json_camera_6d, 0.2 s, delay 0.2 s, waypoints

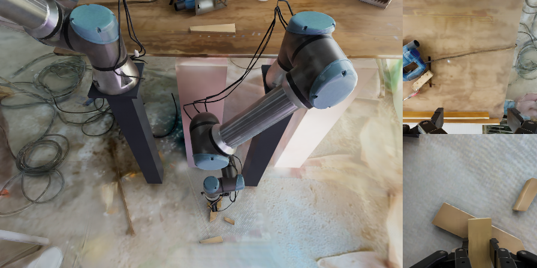R 73 398 1417, 9 54 84, 8 83 -55, 31. L -338 -726 717, 1 11 99, -100 -2 1, 88. Camera 607, 0 -55 -84
{"right": {"position": [0.073, 0.398, 1.417], "rotation": [0.992, -0.119, -0.029, 0.084, 0.834, -0.546], "gripper": 0.031}, "left": {"position": [-0.338, -0.726, 0.717], "rotation": [-0.023, 0.994, -0.107, -1.000, -0.022, 0.013], "gripper": 0.088}}

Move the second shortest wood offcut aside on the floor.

{"right": {"position": [0.048, 0.399, 1.416], "rotation": [0.993, -0.117, -0.028, 0.083, 0.836, -0.543], "gripper": 0.000}, "left": {"position": [-0.338, -0.726, 0.717], "rotation": [-0.023, 0.994, -0.107, -1.000, -0.022, 0.013], "gripper": 0.088}}
